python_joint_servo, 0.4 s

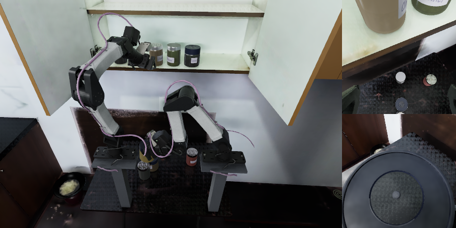R joints 84 130 29 64 25 21, 112 114 356, 50 68 -54, 78 -62 -5, 86. L joints -19 72 86 -54 5 3, 320 131 754, 69 -34 -64, -43 -90 2, 89. Camera -650 -41 1141, 81 4 -58, 5 -100 0
right.servo_j([1.461, 2.266, 0.507, 1.122, 0.435, 0.363])
right.gripper.move(0.086)
left.servo_j([-0.340, 1.254, 1.496, -0.948, 0.088, 0.053])
left.gripper.move(0.089)

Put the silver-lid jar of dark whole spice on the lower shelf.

right.servo_j([1.303, 1.496, 0.406, 0.420, 0.477, 0.398])
right.gripper.move(0.045)
left.servo_j([-0.220, 1.113, 1.048, -0.755, 0.379, 0.260])
left.gripper.move(0.090)
